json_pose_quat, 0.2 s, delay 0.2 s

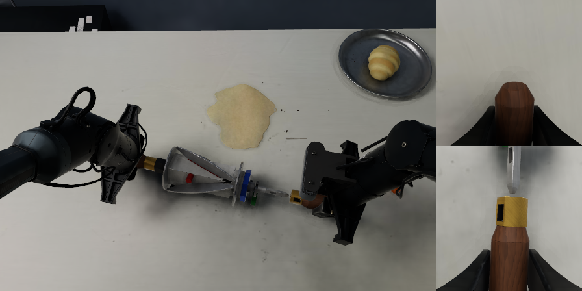R 291 -154 46, 8 29 -95, 97 -24 1, 28. L 382 174 36, 33 -5 -94, 91 -24 33, 28. Camera 66 22 640, 49 -1 -87, -1 -100 0
{"right": {"position": [0.291, -0.154, 0.046], "rotation": [0.091, -0.776, -0.612, -0.121], "gripper": 0.028}, "left": {"position": [0.382, 0.174, 0.036], "rotation": [0.122, 0.778, 0.605, 0.116], "gripper": 0.028}}

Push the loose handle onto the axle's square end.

{"right": {"position": [0.293, -0.147, 0.047], "rotation": [0.086, -0.773, -0.616, -0.128], "gripper": 0.000}, "left": {"position": [0.380, 0.175, 0.035], "rotation": [0.118, 0.778, 0.606, 0.114], "gripper": 0.000}}
